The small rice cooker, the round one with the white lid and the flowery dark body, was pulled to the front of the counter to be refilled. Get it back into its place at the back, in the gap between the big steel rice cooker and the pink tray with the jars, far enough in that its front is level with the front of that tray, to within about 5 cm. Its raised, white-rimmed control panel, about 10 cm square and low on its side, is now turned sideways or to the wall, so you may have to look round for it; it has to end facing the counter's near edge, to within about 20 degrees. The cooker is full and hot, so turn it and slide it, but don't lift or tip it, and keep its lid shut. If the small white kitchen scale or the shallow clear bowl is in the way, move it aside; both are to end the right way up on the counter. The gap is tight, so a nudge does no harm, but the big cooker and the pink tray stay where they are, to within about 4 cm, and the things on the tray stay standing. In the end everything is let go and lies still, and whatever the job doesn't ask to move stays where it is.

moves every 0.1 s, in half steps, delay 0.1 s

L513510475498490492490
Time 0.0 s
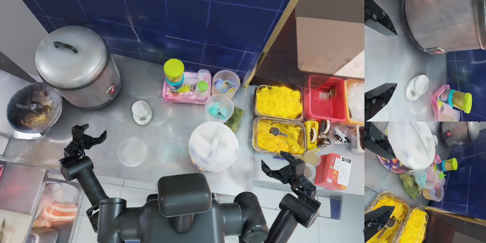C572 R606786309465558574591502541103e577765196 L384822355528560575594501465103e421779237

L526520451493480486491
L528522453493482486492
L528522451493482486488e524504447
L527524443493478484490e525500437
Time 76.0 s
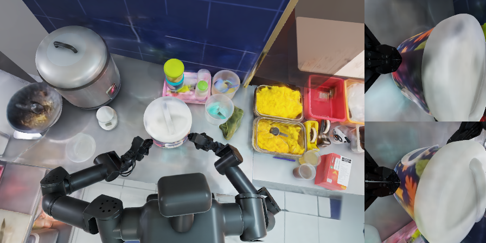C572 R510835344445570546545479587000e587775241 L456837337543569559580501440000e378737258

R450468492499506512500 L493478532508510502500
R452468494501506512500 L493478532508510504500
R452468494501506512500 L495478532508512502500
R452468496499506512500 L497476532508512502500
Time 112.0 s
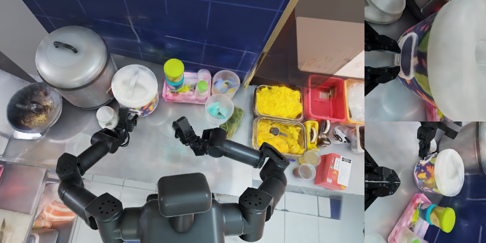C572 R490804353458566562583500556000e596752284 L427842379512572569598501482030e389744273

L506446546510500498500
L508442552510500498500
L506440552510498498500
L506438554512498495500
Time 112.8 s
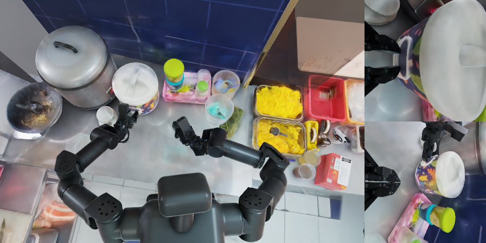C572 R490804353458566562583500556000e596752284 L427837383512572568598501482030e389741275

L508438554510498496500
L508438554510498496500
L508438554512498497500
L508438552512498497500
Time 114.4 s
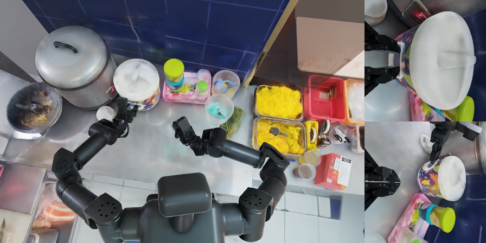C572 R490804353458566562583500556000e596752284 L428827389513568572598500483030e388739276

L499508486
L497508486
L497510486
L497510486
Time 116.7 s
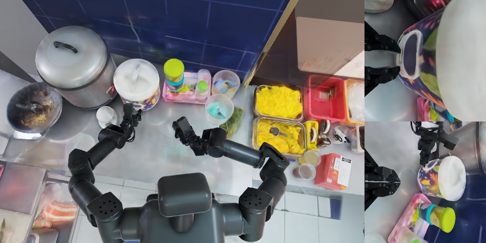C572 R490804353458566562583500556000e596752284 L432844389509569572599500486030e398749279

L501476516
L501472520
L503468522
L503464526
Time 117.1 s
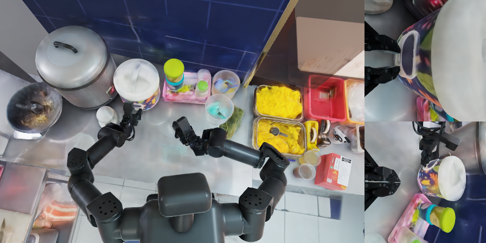C572 R490804353458566562583500556000e596752284 L431843389509570571599501486030e397747279

L503460528506498498500
L503458532506498498500
L504454536508498498500
L504450540508498498500
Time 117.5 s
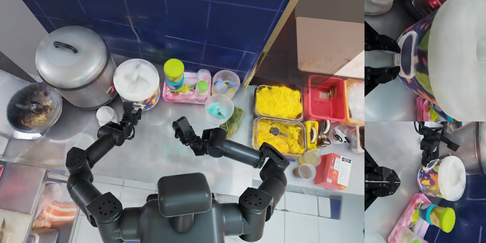C572 R490804353458566562583500556000e596752284 L431842389509571570599501486030e397746280

L504446544508498498500
L504442548510498498500
L504440550512498497500
L504438552512498495500
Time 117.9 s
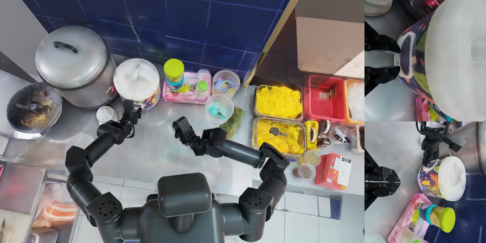C572 R490804353458566562583500556000e596752284 L431840390509572569599501486030e397745281

L506438552510498496500
L506440552510498498500
L506438552512498497500
L508438552512498495500
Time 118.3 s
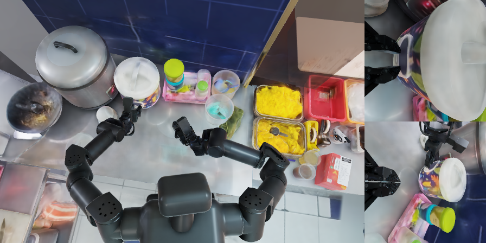C572 R490804353458566562583500556000e596752284 L432837393508572569599502486030e397744282

L508440550510498496500
L508440550510498498500
L508438550510498498500
L508438550510498496500
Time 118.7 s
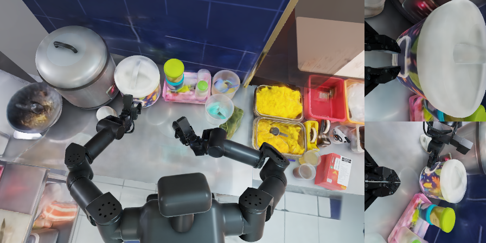C572 R490804353458566562583500556000e596752284 L432835395508572569599502486030e397743283

L508438550512498495500
L508436552512498495500
L508438550510498498500
L506438550510498498500
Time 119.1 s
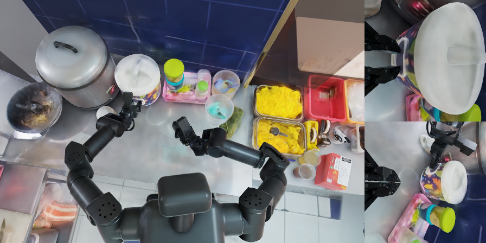C572 R490804353458566562583500556000e596752284 L432832397508572569599501487030e398742284

L508438550512498495500
L506444544512498495500
L506450538510498498500
L503464520510498498500
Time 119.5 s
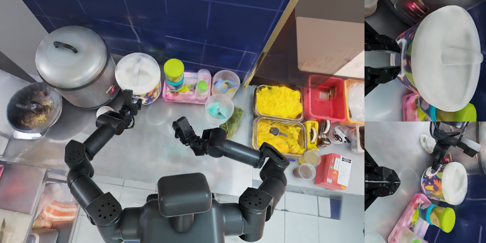C572 R490804353458566562583500556000e596752284 L433830399508572569599501487030e398741285

L500472508510498496500
L498482502508498496500
L498492496
L498500490
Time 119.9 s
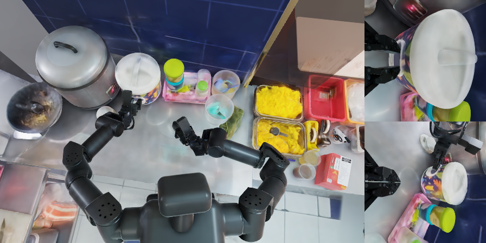C572 R490804353458566562583500556000e596752284 L433827399509569572599500488030e396741283

L497506488
L497508488
L499506488
L499508486
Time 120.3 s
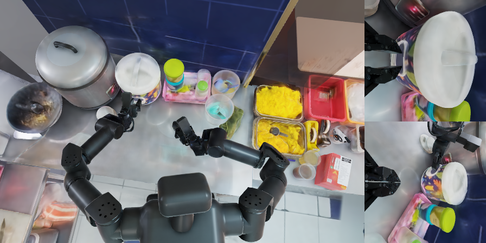C572 R490804353458566562583500556000e596752284 L432828397509568573599500488030e395742282

L499508488
L498506492
hold
hold
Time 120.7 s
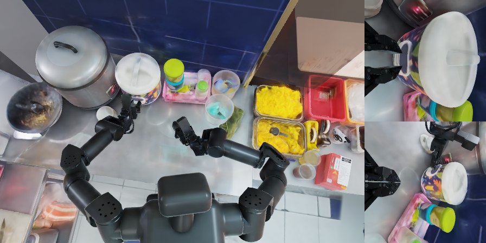C572 R490804353458566562583500556000e596752284 L432829395509568572599500488030e395743281

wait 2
L502530502
L500560504
L502582498498502500500
L504556498
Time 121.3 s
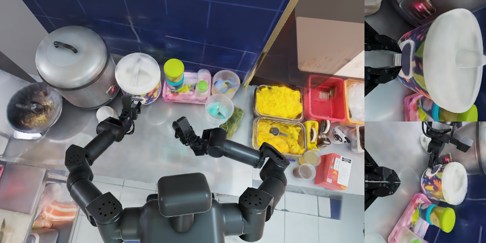C572 R490804353458566562583500556000e596752284 L432838396510568573599500487030e399746282

L504548504
L505550516
L505532512
L504506510
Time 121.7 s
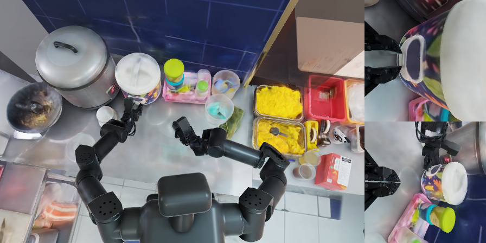C572 R490804353458566562583500556000e596752284 L432847397510568572599500487030e406750284

L503486514
L501480516
L503476516
L503476514
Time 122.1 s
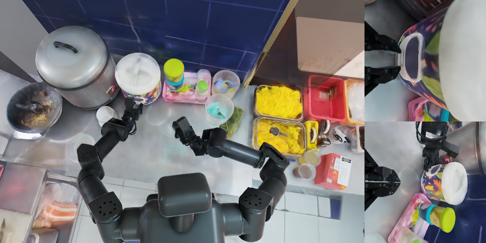C572 R490804353458566562583500556000e596752284 L433845399510569572599500487030e407750285

L501476514
L499476516
L501474518
L501468522
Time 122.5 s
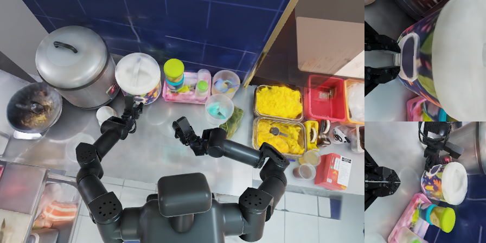C572 R490804353458566562583500556000e596752284 L433843399510570571599500486030e406749286

L501464526
L503462528
L503456532506500500500
L504452536508500500500
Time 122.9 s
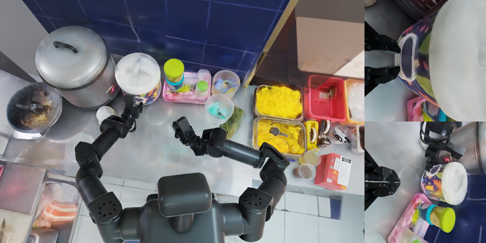C572 R490804353458566562583500556000e596752284 L433843399509571570599501486030e406747287

L504450540508498498500
L506448542508498498500
L508444544510498498500
L510442546510500496500
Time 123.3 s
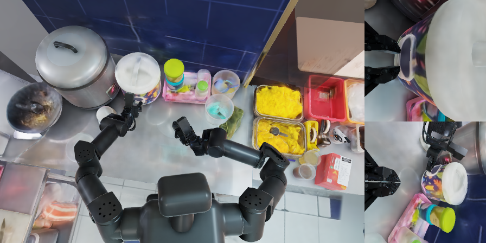C572 R490804353458566562583500556000e596752284 L432841401508572569599502487030e406746287

L512442546510500496500
L512442548510498496500
L512442548510498496500
L512440548510500496500
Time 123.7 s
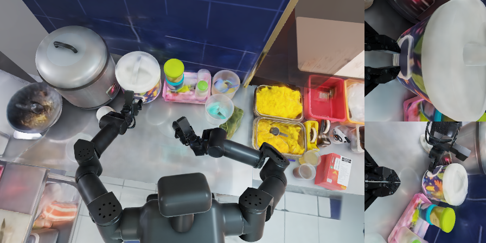C572 R490804353458566562583500556000e596752284 L432838403508572569599501486030e406745289

L510440548510500498500
L510440548510498498500
L512438548510498496500
L512440548510498496500
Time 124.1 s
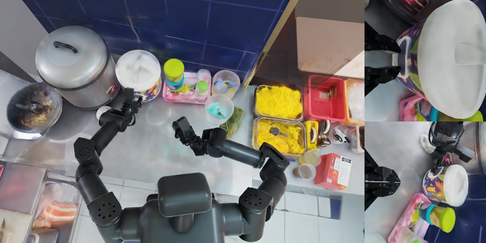C572 R490804353458566562583500556000e596752284 L433835405508572569599502486030e407744290

L510440548510498496500
L510440548510500496500
L510440546510500496500
L510440546510498498500
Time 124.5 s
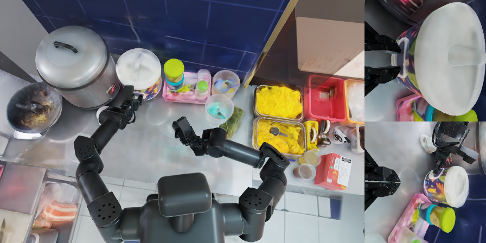C572 R490804353458566562583500556000e596752284 L433832407509572569599501486030e408742292

L510440546510498498500
L510440548510498496500
L510446542510498496500
L508450536510498496500
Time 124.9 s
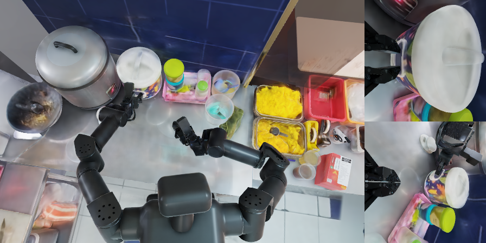C572 R490804353458566562583500556000e596752284 L434830410509572569599501486030e408741292

L505466518510500498500
L502474506510500498500
L502484498508498498500
L502494492
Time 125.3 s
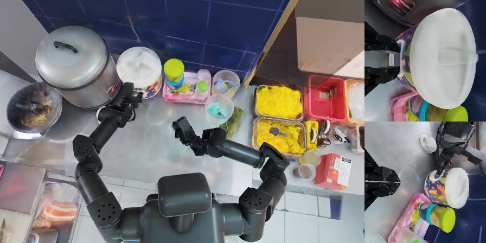C572 R490804353458566562583500556000e596752284 L434827410509569572599501487030e406741291

L499502488
L497508486
L497508488
L497508488
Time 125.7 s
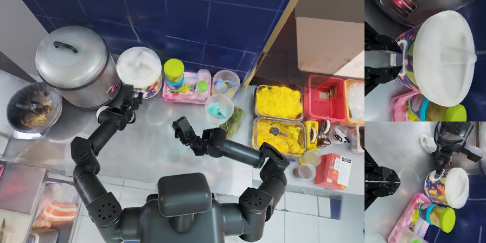C572 R490804353458566562583500556000e596752284 L434828407509568573599501487030e404742289

L497508486
L497508488
L498504494
L498502498
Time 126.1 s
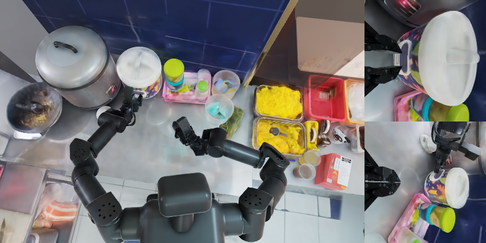C572 R490804353458566562583500556000e596752284 L433829405509568572599501487030e403743288

hold
hold
hold
R500500500500500500534 L500494490500502500524
R500500500500500500534 L497486480500502500524
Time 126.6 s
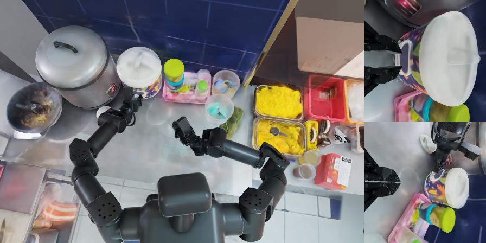C572 R490804353458566562583500556006e596752284 L434829405510568573599501486036e401742287

R500500500500500500528 L493484474498502500518
R500500500500500500511 L493486472498502500507
L495484476
L495484476498502498500
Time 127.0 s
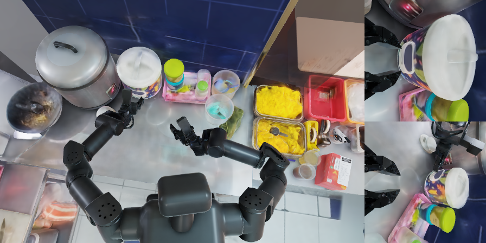C572 R490804353458566562583500556034e596752284 L433826400510568572599501485054e396740284

L495484474
L493486484
R500500500500500500535 L495486486498502500525
R500500500500500500535 L497484480498502500525
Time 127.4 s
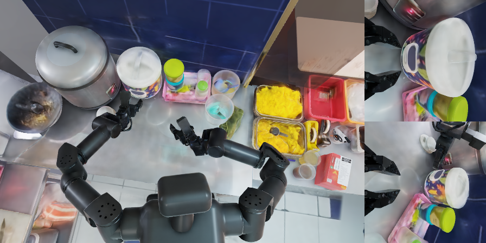C572 R490804353458566562583500556042e596752284 L432824395512570571599500483060e392738280

R500500500500500500526 L495478480500502500518
R500500500500500500510 L495478478500502500507
L493478478
L495478480
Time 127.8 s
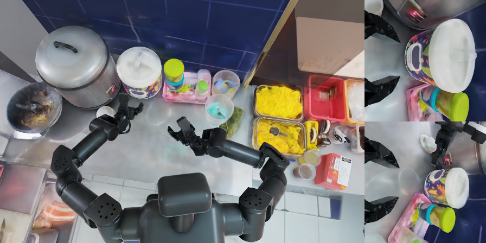C572 R490804353458566562583500556068e596752284 L432821390512570570598501482078e388736277

L495480482498502500500
L497486486
R500500500500500500535 L496482490500500500524
R500500500500500500535 L497484486500502500524
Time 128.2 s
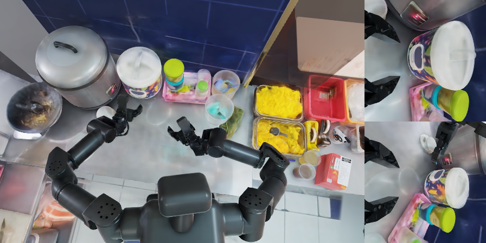C572 R490804353458566562583500556076e596752284 L431818386513571569598501481083e385734275

R500500500500500500526 L495484488500502500519
R500500500500500500510 L496484490500500500508
L498486492
L498486492
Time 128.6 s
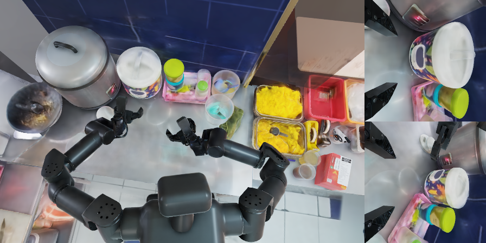C572 R490804353458566562583500556103e596752284 L431816383513571569598501480102e383732273

L498488492
L498490494500502500500
L498490494
L498490496
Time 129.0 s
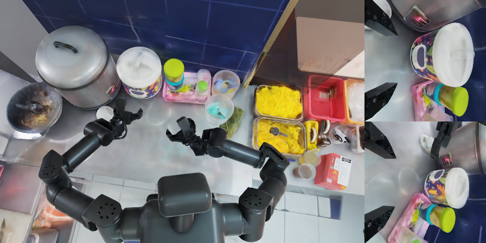C572 R490804353458566562583500556103e596752284 L430815381514572568598501480102e381731271

L498490496
L498490496
L498490496
L500490496
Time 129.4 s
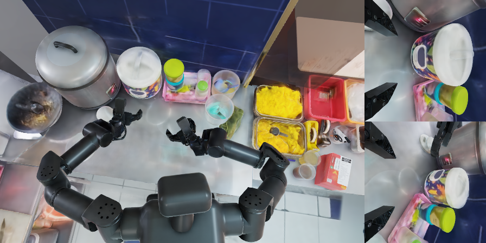C572 R490804353458566562583500556103e596752284 L430814380514571569598501479102e380730270

L498492496498502500500
L498492496
L498488498
L500488496
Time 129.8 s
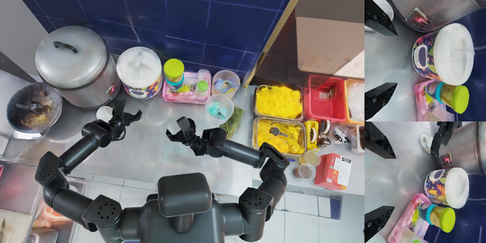C572 R490804353458566562583500556103e596752284 L430813378514572568598501478102e380730269

L498490496
L498492500
L500494502
L500494504
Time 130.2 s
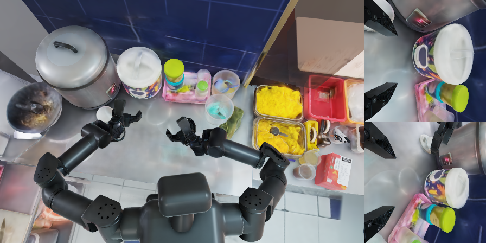C572 R490804353458566562583500556103e596752284 L430812377514572568598501478102e379729268

L500494504
L500496502
hold
hold
hold
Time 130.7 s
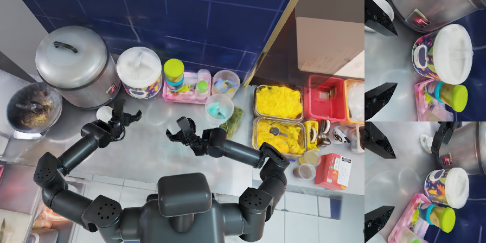C572 R490804353458566562583500556103e596752284 L430812378514572568598501478102e379729268

hold
hold
hold
hold
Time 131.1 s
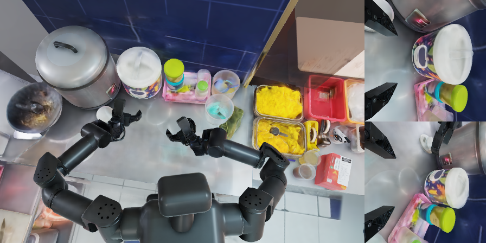C572 R490804353458566562583500556103e596752284 L430812378514572568598501478102e379729268

hold
hold
hold
hold
